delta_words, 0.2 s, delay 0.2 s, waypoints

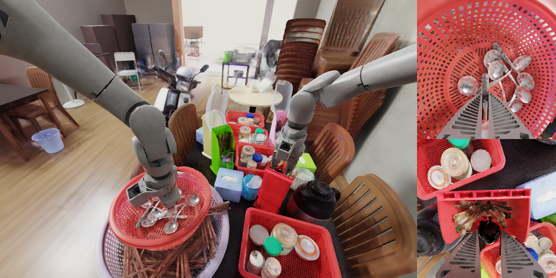R 315 532 510, 6 99 8, -79 0 62, 44. L -137 566 347, -5 99 15, -50 -16 85, 10. Base. Camera 746, 0 58 81, 100 -1 0

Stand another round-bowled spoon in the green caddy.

R up 23 away 2 tipright 1 open 2 L up 24 tipnear 1 cw 1 close 10 B499499501
